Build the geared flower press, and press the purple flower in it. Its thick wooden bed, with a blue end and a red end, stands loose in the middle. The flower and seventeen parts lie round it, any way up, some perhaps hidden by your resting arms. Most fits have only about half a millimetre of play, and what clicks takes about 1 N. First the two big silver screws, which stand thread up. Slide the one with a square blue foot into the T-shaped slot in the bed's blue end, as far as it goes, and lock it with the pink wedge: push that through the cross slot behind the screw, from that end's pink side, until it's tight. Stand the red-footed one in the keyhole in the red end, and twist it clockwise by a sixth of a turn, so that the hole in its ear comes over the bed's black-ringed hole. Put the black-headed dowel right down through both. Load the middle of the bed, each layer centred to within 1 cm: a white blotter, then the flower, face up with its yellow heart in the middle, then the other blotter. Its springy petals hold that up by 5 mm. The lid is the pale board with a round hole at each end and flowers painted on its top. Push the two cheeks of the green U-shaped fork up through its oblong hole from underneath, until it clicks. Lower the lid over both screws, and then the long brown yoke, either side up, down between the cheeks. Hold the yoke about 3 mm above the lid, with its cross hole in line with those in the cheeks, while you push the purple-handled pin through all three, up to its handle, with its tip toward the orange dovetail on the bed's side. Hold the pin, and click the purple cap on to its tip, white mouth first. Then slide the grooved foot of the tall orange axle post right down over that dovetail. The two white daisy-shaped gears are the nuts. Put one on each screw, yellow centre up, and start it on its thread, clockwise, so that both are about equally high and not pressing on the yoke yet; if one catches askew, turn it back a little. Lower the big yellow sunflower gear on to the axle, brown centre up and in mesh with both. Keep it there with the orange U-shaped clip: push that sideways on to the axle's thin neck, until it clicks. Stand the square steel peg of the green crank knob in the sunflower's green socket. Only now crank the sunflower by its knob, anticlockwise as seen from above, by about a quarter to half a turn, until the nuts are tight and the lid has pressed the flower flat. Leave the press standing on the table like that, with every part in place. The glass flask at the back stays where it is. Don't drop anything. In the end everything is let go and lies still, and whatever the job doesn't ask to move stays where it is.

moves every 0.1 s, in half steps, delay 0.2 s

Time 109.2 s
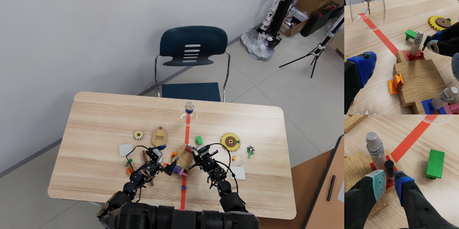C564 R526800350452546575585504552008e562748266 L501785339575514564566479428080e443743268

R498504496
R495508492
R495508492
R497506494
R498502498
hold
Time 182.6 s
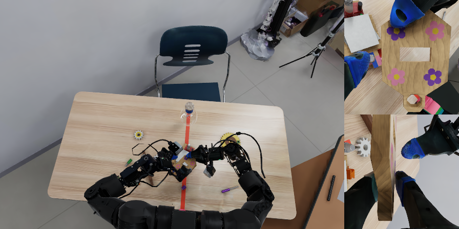C564 R516772333409542495458412521010e579733283 L513768318574564519557454431093e433730283

L504502498498500498460
L500502498498500500460
L498502498500500500460
L500502498500500500460
L500502500500500500460
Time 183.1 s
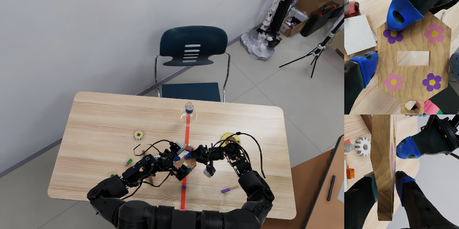C564 R516772333409542495458412521010e579733283 L514769318575564518556453432075e435732282

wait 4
R500500500500500500517
R500500500500500500517
R500502500500500500513
hold
hold
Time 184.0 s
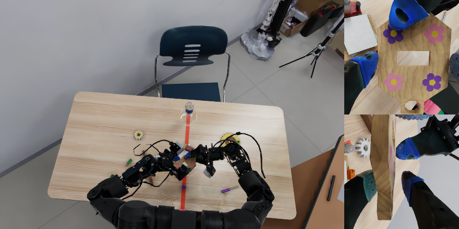C564 R516772333409542495458412521025e579732283 L513769319575564519557454432075e435732282

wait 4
R518492500
R530484501
R530486503
R524488504
R522490500
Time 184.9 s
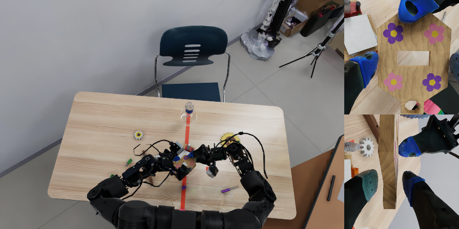C564 R521771333410542494458412522025e581731282 L513769319575564519557454432075e435732282

R522490500
R518492500
R514492503
R514492503
R516492503
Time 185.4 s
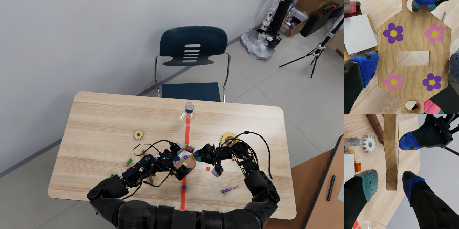C564 R524769333409542493458412521025e583730282 L513769319575564519557454432075e435732282

R516494501
R508496501
R502496502
Re508492501
Re508492501
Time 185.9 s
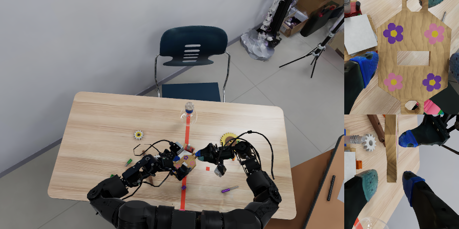C564 R527768333409542494458412521025e584729282 L513769319575564519557454432075e435732282

R504502500
hold
hold
R512504497492512503524 L478508498500498504490
R522506496484522505524 L455514496501494506490
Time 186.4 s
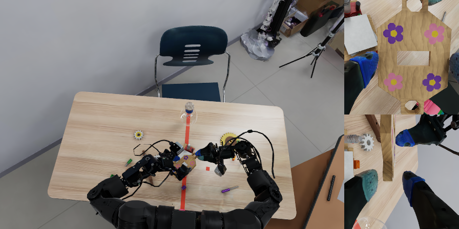C564 R527767333409541494459411521025e585728280 L513769319575564519557454432075e434731281

R542512494471538509513 L417528495501488512490
R552508499463552513500 L391538494501484516490
R560514497459560514500 L373548491500482522490
R556516493457562516500 L371548489500482522490
R553516491457562516500 L371548489502482520490
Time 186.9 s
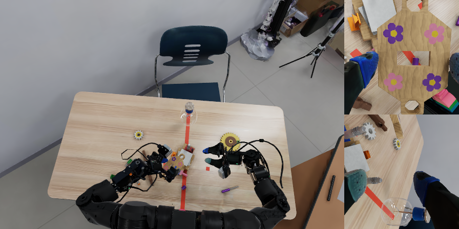C564 R538769334408535520481418555049e590728271 L495776318567570527567460437075e426724274

R553516491457560516500 L369548490502482522490
R553514491457560516500 L370548485500482522490
R554516493457560514500 L372546485500482522490
R551516491459560516500 L372546483500482522490
R552514493459562516500e504488453 L374544483500484520490
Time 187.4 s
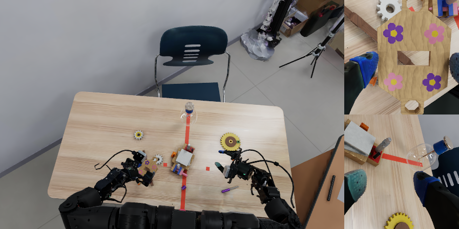C564 R553773332426537557532446578049e595724255 L466786317550577539581473448075e419711268

R553516491457562516500e500490460 L378546483500484518490
R551512491459560518500 L380546486500484518490
R551516491459560516500 L399548489499486516490
R552514493459562516500 L415550493501488514490
R550512494459562518500 L453544494501492506490
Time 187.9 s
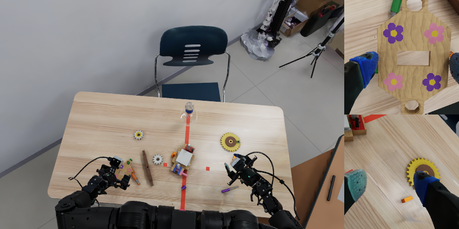C564 R567777331459554574579481558049e596721247 L437797315531583546591488461075e418708266

R548510498461560517500 L475534494500494504490
R536508499471546513500 L494518499
R522502502481532510500 L500506500
R508500503491516507500
R498498504e494512501
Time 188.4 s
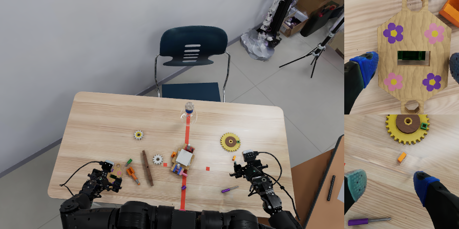C564 R579780329486574566599503517049e596722246 L430804314526584547593491465075e420713266

hold
hold
hold
hold
hold
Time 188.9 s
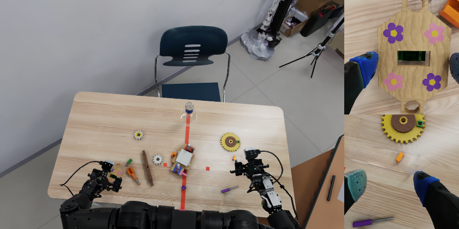C564 R578779330486573567599505515049e595723247 L430804314526584548593491465075e420713266

L500506500500504498490
L500512500498506498490
L498516502
L502510502
L502506500
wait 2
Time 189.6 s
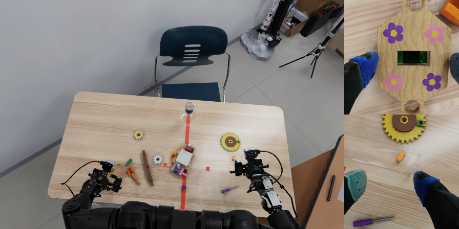C564 R578779330486573567599505515049e595723247 L430806314528584547592490462075e421715266

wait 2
L500504500
L500510500
L500512500
L502512500
L500506500
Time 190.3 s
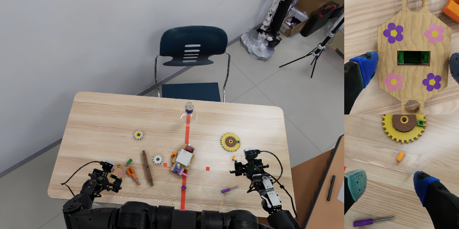C564 R578779330486573567599505515049e595723247 L430807314528584546592490462075e421717266

hold
hold
hold
L500506502
L500512500
L502514500
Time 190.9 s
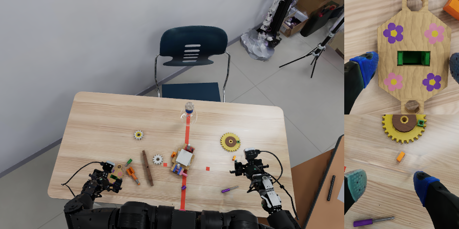C564 R578779330486573567599505515049e595723247 L430809314528584546592490462075e422718266

L502514500
L502516500
L502512500
L502510500
L500510500
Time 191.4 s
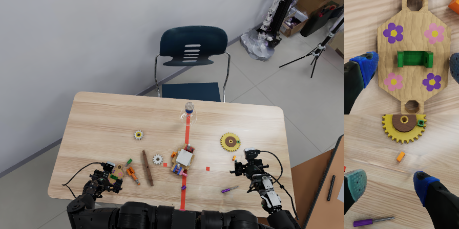C564 R578779330486573567599505515049e595723247 L430812314528584546592490462075e423721267

L502510498
L500500500500500500490
L500500500
hold
hold
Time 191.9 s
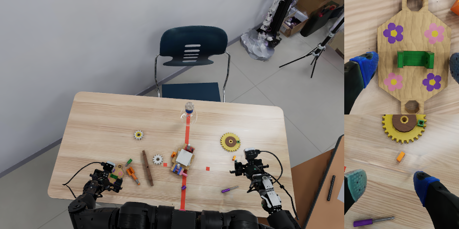C564 R578779330486573567599505515049e595723247 L429812315528583548592490462075e424722267

hold
L500504498
L500504498
L500504498
L500504498
L502516498
L502518498
L503516494
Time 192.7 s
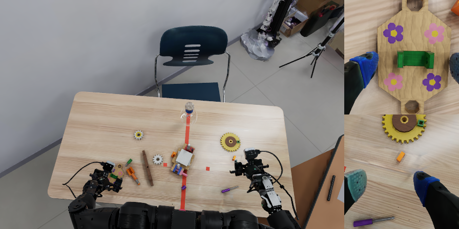C564 R578779330486573567599505515049e595723247 L429812316529583548592490462076e424722267

L505514490
L505514488
L505512488
L505510488
L505510488
L500500500500500500490
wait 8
L502506500
L500506500
L502506500
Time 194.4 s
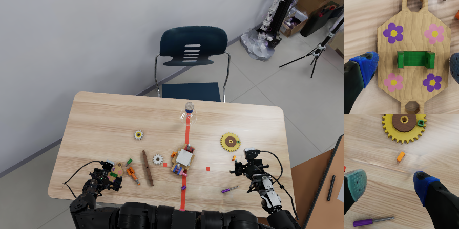C564 R578779330486573567599505515049e595723247 L429813317529582550592490462076e424724268

L502506498
L502518496
L504520496
L503518492
L503516488494500505490
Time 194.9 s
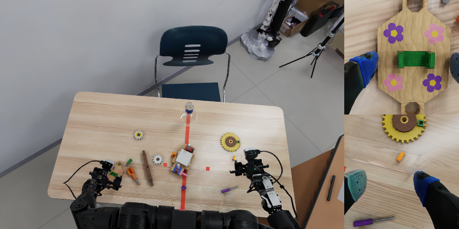C564 R578779330486573567599505515049e595723247 L429813319531580552592490462076e425724268

L503514486494500503490
L503514486494500503490
L503514486494500503490
L503514486494500503490
L503516486494500503490
L503518486494500503490
L500500500500500500490
hold
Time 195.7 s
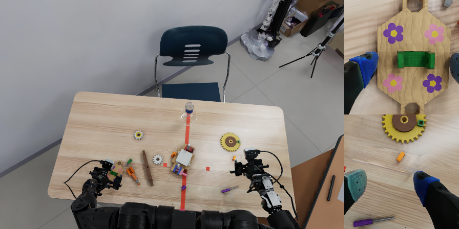C564 R578779330486573567599505515049e595723247 L429813319530580552592490462076e425725268

L500500498
hold
L498500496
hold
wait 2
R478496506493502511531 L502478502
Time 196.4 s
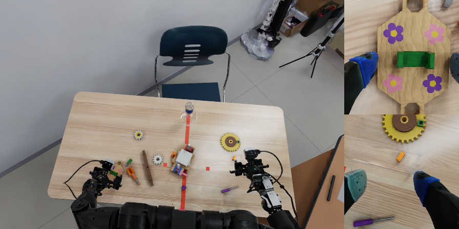C564 R578779330486573567599505515049e594724248 L429813319530580552592490462076e425724268

R457492514486506523531 L504456504
R421478533480512544518 L526442518
R395472541471516557500 L541436533504502502490
R386466550469516561500 L582440541506506497490
R388466552471516561500 L601446549506506497490
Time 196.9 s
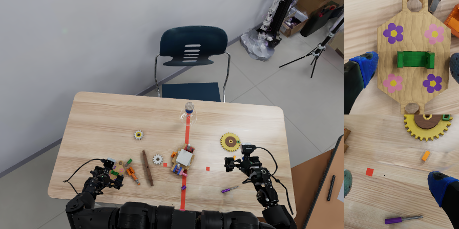C564 R563776334469578555594535504080e590730255 L435805319530582549592490461076e422719267

R413474540478512548500e441542561 L619450548506506495490
R438482528483510534500e448532543 L621450550508504495490
R473490516491508517500 L630454541507506493490
R497496506 L628458539507506493490
R506498503 L632460535505506493490
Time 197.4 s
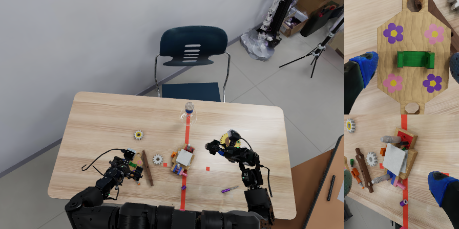C564 R542770342445571544574566487080e579739268 L459795327530583548591491459076e424721271

L633462532505506493490
L638460534507506491490
Re490506501 L639460532507506491490
Re488508501 L637462528505506493490
L637464526505506493490
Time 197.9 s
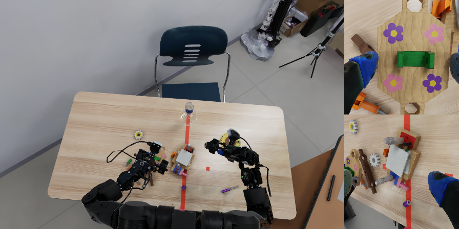C564 R544769342446571545575565486080e578740269 L488789333531582547590491456076e435732280

R498502498 L619478526505504493490
L600492521506504495490
L565504512e557524509
L543506508e540522496
L521504506
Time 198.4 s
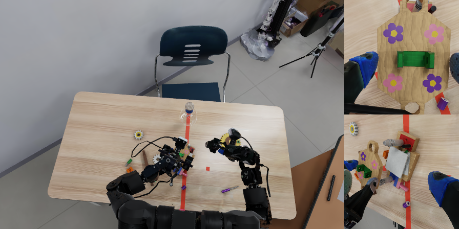C564 R543769343446571545574566486080e578740269 L513786336534581548588491453076e450739289

L510502503
L503496506
L503494508
L503494508
L501494508
